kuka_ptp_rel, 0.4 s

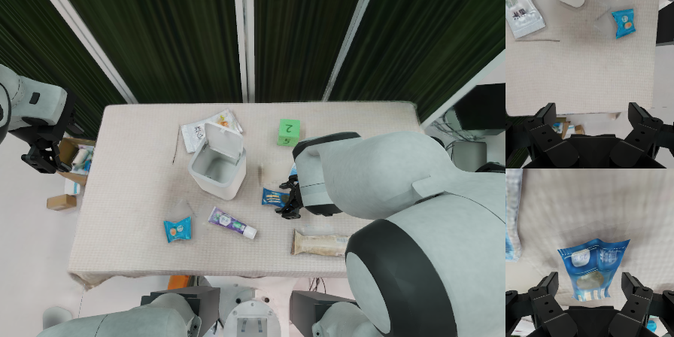R joints 29 16 -9 -150 98 147 -19, 368 -66 24, 9 56 -82, -99 17 1, 74. L joints 10 -28 13 -139 7 111 64, 367 423 349, 0 0 -100, -100 0 0, 85. Camera 123 11 882, 38 2 -93, 5 -100 -1

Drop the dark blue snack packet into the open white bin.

R: PTP_REL {A1 0.02, A2 -0.26, A3 -0.08, A4 -0.06, A5 -0.35, A6 -0.03, A7 0.37}
R: GRIP(54.1)
